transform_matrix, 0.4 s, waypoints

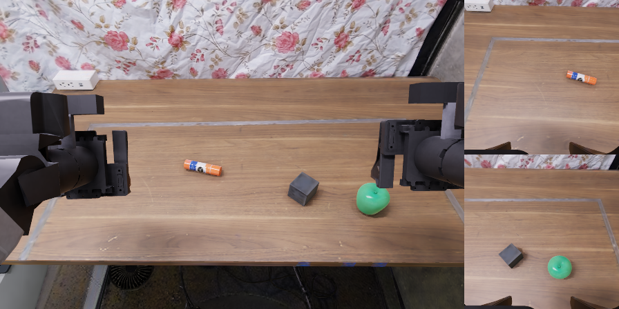R 339 -247 249, 78 0 -63, 0 -100 0, 73. L 339 258 230, 75 3 -67, 4 -100 0, 74. Camera 20 29 643, 68 1 -73, 0 -100 -1
right matrix: 0.631 -0.001 0.776 0.339 0.000 -1.000 -0.001 -0.247 0.776 0.001 -0.631 0.249; gripper: 0.073
left matrix: 0.665 0.036 0.746 0.339 0.021 -0.999 0.029 0.258 0.747 -0.004 -0.665 0.230; gripper: 0.074

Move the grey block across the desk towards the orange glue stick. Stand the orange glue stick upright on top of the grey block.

right matrix: 0.644 0.088 0.760 0.350 0.077 -0.996 0.050 -0.240 0.761 0.027 -0.648 0.230
left matrix: 0.635 0.181 0.751 0.359 0.148 -0.983 0.112 0.236 0.759 0.040 -0.650 0.213
